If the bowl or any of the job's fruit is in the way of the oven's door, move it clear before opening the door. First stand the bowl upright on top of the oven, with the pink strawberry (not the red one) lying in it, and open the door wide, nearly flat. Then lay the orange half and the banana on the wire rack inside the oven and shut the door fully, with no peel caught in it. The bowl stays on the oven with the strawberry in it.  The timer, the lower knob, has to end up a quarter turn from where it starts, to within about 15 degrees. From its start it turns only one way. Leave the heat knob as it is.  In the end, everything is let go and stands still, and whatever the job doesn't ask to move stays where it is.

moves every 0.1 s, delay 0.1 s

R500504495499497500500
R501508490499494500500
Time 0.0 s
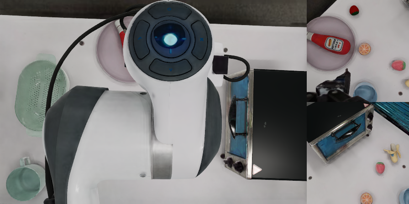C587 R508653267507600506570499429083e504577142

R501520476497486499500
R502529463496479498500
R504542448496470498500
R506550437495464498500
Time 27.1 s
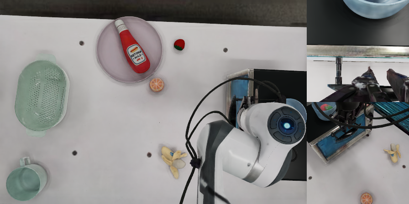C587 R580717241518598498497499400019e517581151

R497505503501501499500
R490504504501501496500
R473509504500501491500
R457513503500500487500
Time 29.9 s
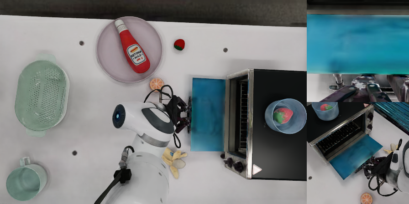C587 R549756243570571497496500400019e493601181

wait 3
R493493499
R487486500
R468470503500502501540
R451455504500504502540
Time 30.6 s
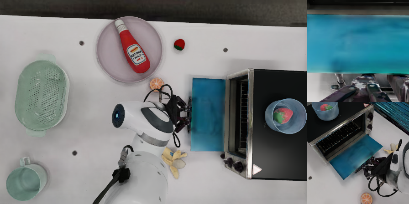C587 R549756244571571497496500400020e493600180

R435458522502516508540
R427466539503525514540
R428480556504533518540
R433494567504537520528
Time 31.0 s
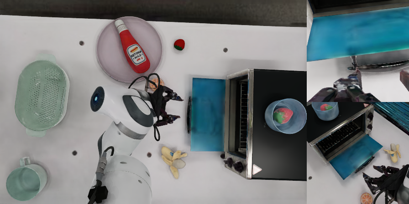C587 R531744251566575489478505403061e490598178

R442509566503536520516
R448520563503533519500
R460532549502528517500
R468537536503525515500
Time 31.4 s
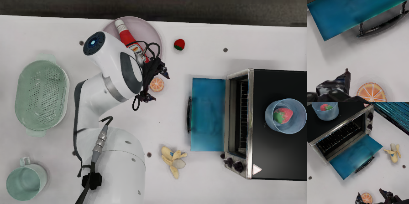C587 R515741269546585475444505417083e490607185

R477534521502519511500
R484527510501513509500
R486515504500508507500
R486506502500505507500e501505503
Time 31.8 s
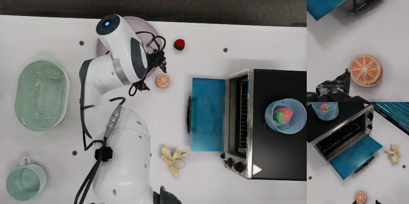C587 R512751275535589470431504428083e492618193

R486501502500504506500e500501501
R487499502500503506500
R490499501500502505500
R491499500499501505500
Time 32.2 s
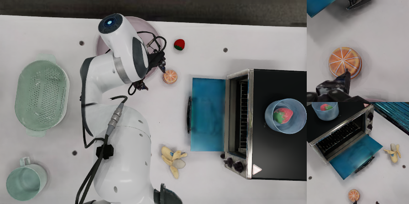C587 R510752275533590470428502430083e492619193

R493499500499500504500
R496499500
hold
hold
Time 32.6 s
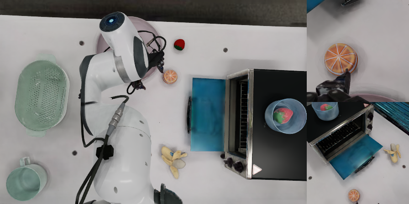C587 R508752276529591469427500431083e492619193

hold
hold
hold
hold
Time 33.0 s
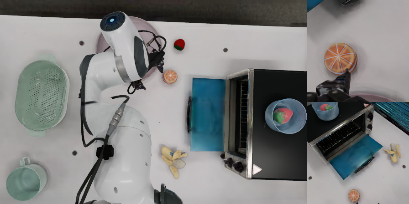C587 R508752275529591469428499430083e492619194

R505500503499498498500
R509501506498495497500
R520502514496489494500
R530503521494483490500
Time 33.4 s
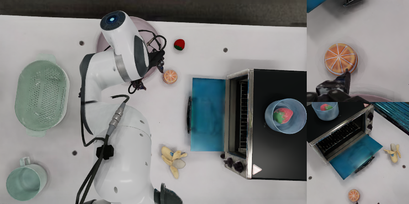C587 R509751275530590468430498429083e492620194

R535504524494482488500
R534505525494482487500
R527504522496486489500
R521502518497489491500
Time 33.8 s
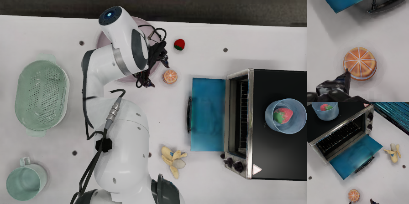C587 R516752280540586468441497419083e491626197

R515499514499492493500
R511497510500495494500
R509496508500496495500
R509495506500497495500
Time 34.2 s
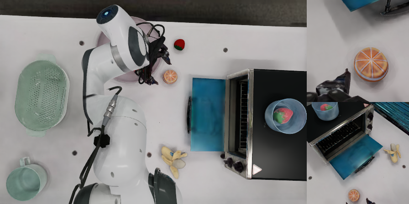C587 R519754282545584468446497416083e490631198

R509496505501497495500
R509497505501498495500
R506499504501499497500
R503500503
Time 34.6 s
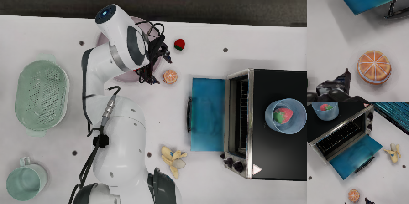C587 R520753283548582469448498415083e490631198

R502500502
hold
hold
hold
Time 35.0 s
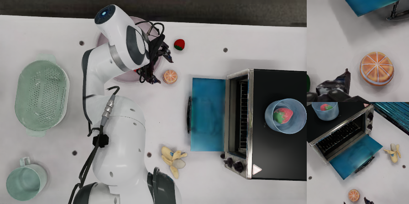C587 R521752284549582470449499414083e490632198

hold
hold
hold
hold
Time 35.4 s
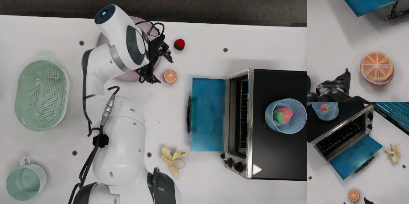C587 R521752284549582470448499415083e490632198

R503506498
R506512496
R512521493
R517529491
R516528490
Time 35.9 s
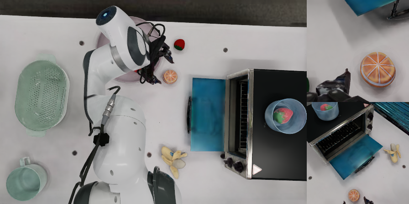C587 R522755283549582469448499415083e490633199

R514523490
R508513493
R503505495
R500500497501499501460
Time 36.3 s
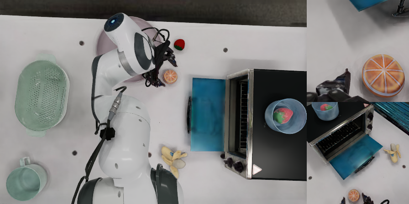C587 R526762281549581469448499415083e491635200

R500499497501499501460
R500499496500499501460
R500499495500500501460
R499499494500500501460
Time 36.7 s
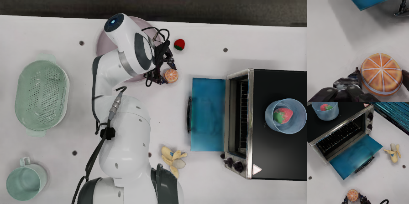C587 R527762282549582470448500414055e491635200

R499499494500500501460
R499499495500500501460
R499499496
R499499498
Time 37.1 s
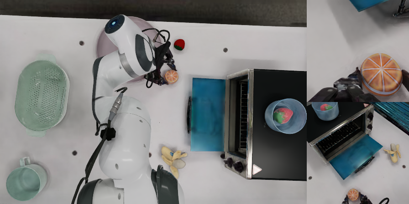C587 R527762281549582470448500414055e492634199

hold
hold
R499500502
R499500502
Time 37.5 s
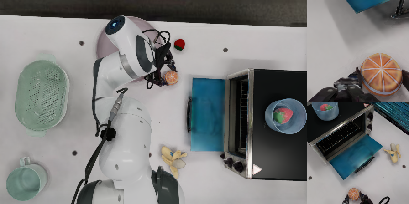C587 R527762280549582470448499414055e492633199

R499500502
R499500502
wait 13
R500493500
R500485500
R504465493499498498490
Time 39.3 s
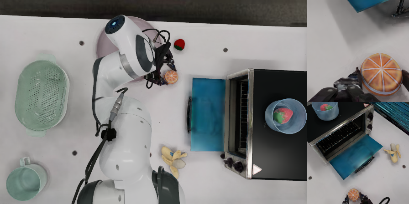C587 R526761281549582471448500414055e492632199

R507445484498496497490
R516436460496491494490
R523434437494487492490
R533443417492483490490
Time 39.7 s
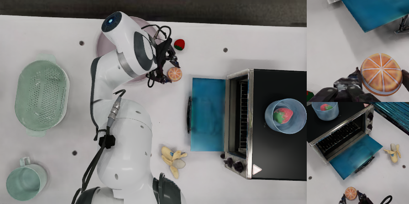C587 R530749281554580473452503412055e492624195

R540453407492482490490
R548467405493481490490
R554477406495482490490
R558487409496483491490
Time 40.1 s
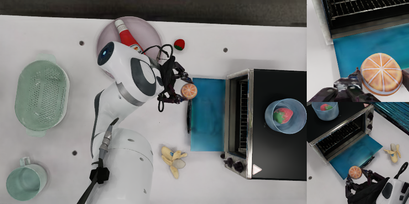C587 R543735262570569479470502405055e491604183

R559492412497484492490
R560496420497485493490
R559498427497487495490
R559500442498491497490
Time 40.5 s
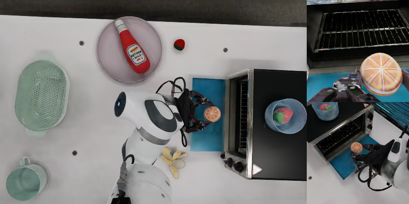C587 R564732241581558491488501401055e495593173

R560502456499494499490
R560504470499497501490
R560506479
R558507485
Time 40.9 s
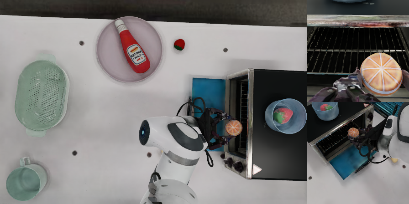C587 R584732231584555497496500400055e500590170

R557509489
R548513493
R540517496
R524520498
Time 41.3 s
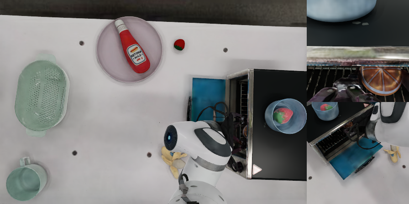C587 R599733227583556496496500400055e506592172

R513521500
R506516500
R503510500
R502505500
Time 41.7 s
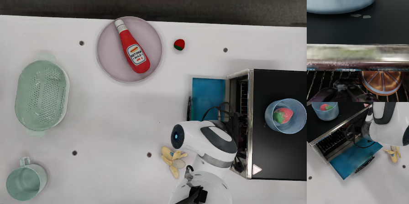C587 R603738227583556496496499400055e507595176

R502502500
R501501499
R501501498
R501501498
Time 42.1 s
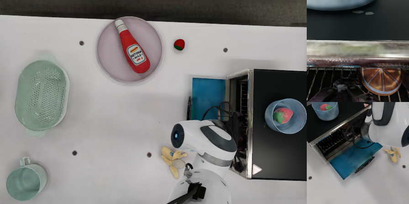C587 R604739228583556496496499400055e507596177

R502501497
R502501497
R501500498
hold
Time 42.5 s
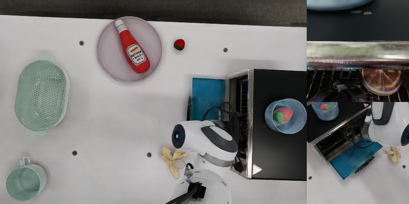C587 R604739227582556496495499400055e507596177

hold
hold
hold
hold
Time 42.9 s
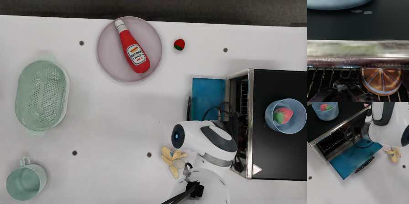C587 R604739227583556496496499400055e506597178

hold
R500500499500500500514
R500500499500500500514
R500500499500500500514
R500500499500500500512
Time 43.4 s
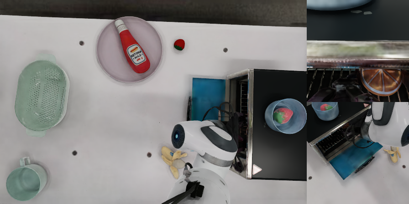C587 R604739227583556496496499400063e506597178

R493496500
R486492501
R468483504499499500500
R451473505498499500500
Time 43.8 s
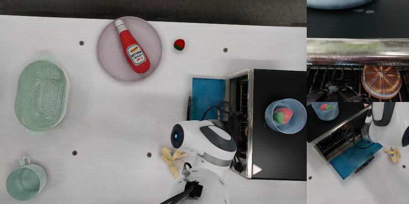C587 R603739228583556497497499400069e505596177

R430468504492497502500
R415467502486495505500
R416474495476489509500
R424482488469484512500
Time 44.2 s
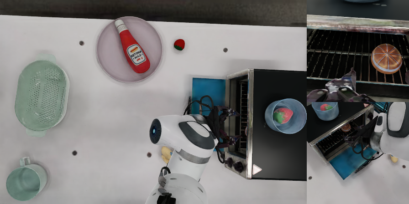C587 R585733234583556498502493400069e500592172

R439490481464480514500
R450496477461479515500
R455499476460478515500
R456501478460477515500
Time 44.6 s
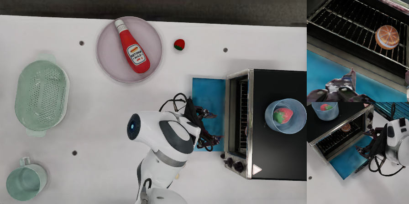C587 R566732232577563494524462411069e498587165

R456503479460477516500
R456503480460477516500
R457502482461477516500
R457501485461476516500
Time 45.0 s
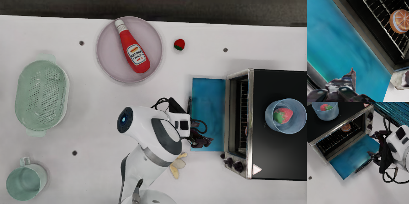C587 R554735226571569485549437440069e497586164

R457503485461476517500
R457505485461476518500
R458509485461476519500
R459512484461476519500
